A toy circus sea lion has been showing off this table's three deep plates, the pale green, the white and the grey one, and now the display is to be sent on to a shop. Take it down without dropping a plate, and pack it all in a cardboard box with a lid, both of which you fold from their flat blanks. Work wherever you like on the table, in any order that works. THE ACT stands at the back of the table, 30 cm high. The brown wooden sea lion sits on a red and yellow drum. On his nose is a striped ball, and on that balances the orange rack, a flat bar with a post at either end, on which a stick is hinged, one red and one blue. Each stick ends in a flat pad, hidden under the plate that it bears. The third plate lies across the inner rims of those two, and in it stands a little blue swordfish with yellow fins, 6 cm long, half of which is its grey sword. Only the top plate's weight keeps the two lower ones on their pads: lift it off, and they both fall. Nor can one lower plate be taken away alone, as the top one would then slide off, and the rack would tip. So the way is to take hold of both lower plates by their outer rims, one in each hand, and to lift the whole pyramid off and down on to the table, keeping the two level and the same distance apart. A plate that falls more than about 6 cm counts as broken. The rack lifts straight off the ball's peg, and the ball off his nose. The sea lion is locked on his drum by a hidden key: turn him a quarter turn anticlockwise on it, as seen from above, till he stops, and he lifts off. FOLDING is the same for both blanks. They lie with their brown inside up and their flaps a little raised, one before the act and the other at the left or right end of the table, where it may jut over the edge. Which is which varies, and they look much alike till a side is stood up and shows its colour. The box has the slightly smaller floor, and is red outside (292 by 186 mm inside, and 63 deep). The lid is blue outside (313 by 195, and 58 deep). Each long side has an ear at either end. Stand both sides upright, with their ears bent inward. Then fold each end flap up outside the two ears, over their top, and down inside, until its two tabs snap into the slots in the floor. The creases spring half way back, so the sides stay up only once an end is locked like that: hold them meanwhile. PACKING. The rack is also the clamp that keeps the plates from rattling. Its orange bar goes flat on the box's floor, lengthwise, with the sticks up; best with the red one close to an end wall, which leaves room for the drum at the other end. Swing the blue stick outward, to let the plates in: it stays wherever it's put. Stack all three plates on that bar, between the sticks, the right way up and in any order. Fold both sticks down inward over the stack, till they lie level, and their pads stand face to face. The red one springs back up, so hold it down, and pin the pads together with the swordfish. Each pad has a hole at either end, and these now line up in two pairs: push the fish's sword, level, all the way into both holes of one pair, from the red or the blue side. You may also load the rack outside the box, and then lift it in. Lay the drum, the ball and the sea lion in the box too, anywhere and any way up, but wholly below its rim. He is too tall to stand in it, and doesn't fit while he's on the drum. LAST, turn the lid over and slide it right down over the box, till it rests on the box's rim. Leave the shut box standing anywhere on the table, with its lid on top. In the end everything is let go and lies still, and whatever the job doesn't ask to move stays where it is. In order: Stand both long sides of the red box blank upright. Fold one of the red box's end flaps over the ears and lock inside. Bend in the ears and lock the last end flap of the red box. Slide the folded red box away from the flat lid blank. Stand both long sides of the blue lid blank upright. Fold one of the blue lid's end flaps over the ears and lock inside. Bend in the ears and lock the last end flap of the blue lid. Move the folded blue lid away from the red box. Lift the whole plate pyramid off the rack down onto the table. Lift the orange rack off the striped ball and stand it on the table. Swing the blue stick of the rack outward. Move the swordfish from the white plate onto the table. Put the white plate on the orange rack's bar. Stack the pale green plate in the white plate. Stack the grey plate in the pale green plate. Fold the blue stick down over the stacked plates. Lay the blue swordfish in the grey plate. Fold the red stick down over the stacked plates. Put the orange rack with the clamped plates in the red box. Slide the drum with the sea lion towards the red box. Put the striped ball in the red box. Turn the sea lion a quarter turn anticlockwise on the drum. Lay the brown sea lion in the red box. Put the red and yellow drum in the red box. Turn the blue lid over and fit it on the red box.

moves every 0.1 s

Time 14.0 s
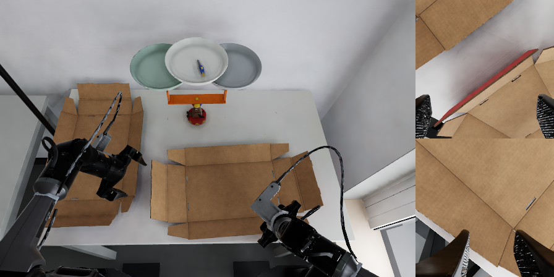C562 R551691289505595531568474568042 L451678313537592509549472583094

R511494499499501494500 L502500498
R512494500499501494500 L502500498
R512494500500501494500 L502500498
R511494500500501494500 L501500498
R511494499499501494500 L501500498
R511494499499501494500
R511494500500501494500
R511494500500501494500
R511494499500500494500
R510494499500500493500
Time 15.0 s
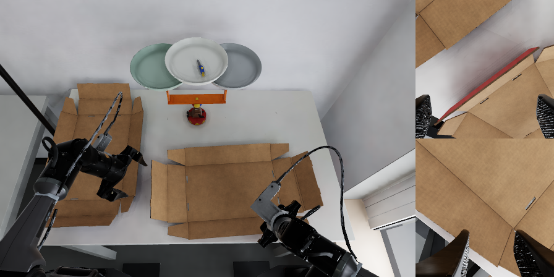C562 R551691289505595531568474568042 L452678313538592509549472582094

R510494499500500493500
R510494500500500493500
R511494500500500493500
R511494500500500493500
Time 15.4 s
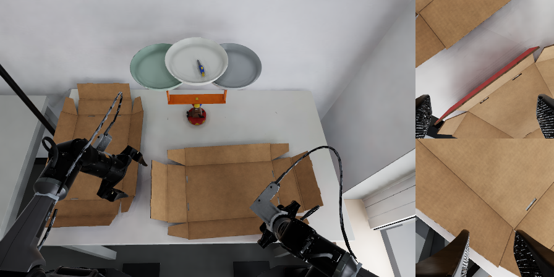C562 R551691289505595531568474569042 L452678313538592508549472583094

R510494500500499493500
R510494500500499492500
R510494500500499492500
R511493500500500492500
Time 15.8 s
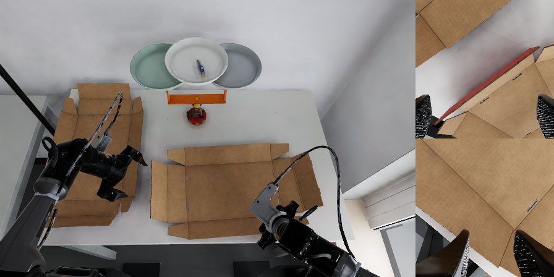C562 R550692289505595531566473570042 L452678313538592508549472583094

R511493501500500493500
R511493501500501493500
R511494501500501493500
R511494501500501494500
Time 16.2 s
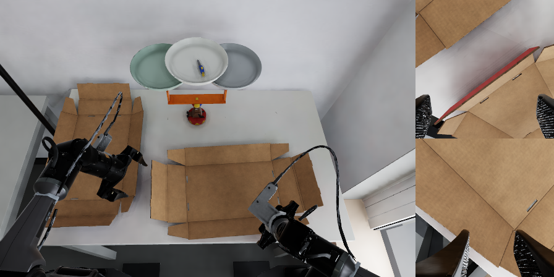C562 R550691289505595531566473571042 L452678313538592508549472583094

R512493501500501494500
R511493501500501494500
R511493501500500494500
R511493501500501494500
R511493501500501494500
R511493501500501494500
R511493501500501494500
R511493500500501494500
R511493500500501494500
R511493500500500493500
R511494500500500493500
R510494500500500493500
R510493501500499493500
R510493501500499493500
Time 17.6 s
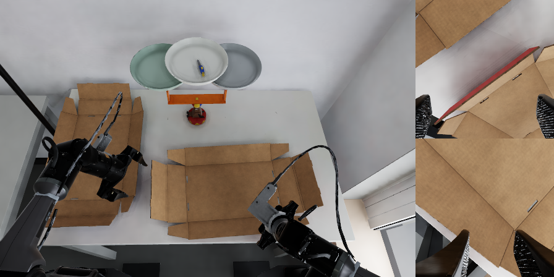C562 R550691289505595531565473571042 L452678313538592508549472583094

R510493501500499493500
R510493501500499492500
R510493501501499492500
R510493500501499492500
R511493501501499492500
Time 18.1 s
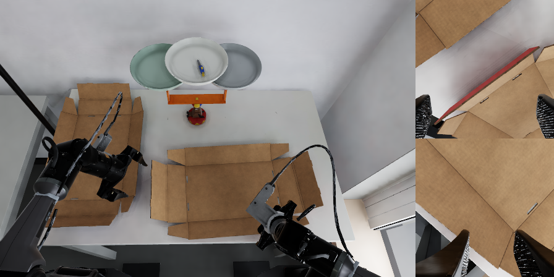C562 R549691289505595532563472572042 L452678313538592508549472583094

R512494501500500493500
R512494501500501493500
R512494501500501493500
R511494501500501493500
R512494501500501493500
R512493501500501493500
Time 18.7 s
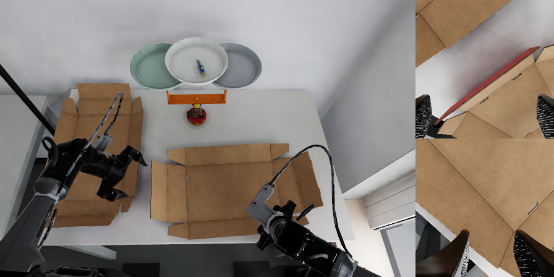C562 R549691288506595532562472573042 L452678313538592508549472583094

R512493501500501493500
R511493501500500493500
R512493501500500493500
R512493501500501494500
R512493501500501494500
R511493500500501494500
R511494500500501493500
R511494500500500493500
R511493501501500493500
R511493501501500493500
R511493501501500493500
R511493501501500493500
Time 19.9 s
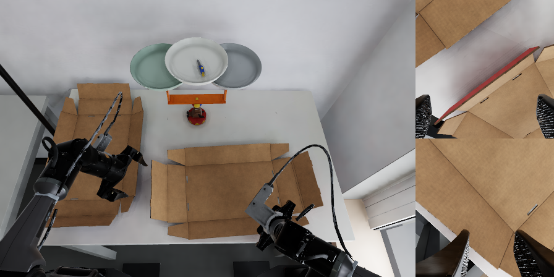C562 R549691288506595532561471574042 L452678313538592508549472583094

R511493501500500493500
R511493501500500492500
R511493501501500492500
R511493500501499492500
